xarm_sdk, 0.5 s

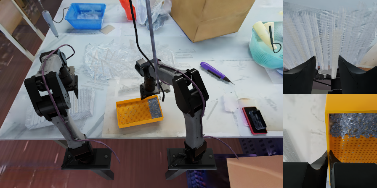R 311 -18 54, -1 -3 -100, -98 -18 2, 2. L 288 357 103, -2 0 -100, 23 -97 0, 39. Camera -173 -2 838, 54 0 -84, 0 -100 0
right.set_servo_cartesian([310.5, -18.0, 53.5, 179.0, -1.3, -79.8])
right.set_gripper_position(21)
left.set_servo_cartesian([288.0, 356.9, 102.6, -179.7, 1.0, 13.0])
left.set_gripper_position(381)

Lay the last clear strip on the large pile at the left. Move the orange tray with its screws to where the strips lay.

right.set_servo_cartesian([312.5, -12.4, 39.4, 178.7, 0.0, -80.2])
right.set_gripper_position(0)
left.set_servo_cartesian([288.3, 362.3, 85.5, -179.7, 1.0, 15.6])
left.set_gripper_position(0)
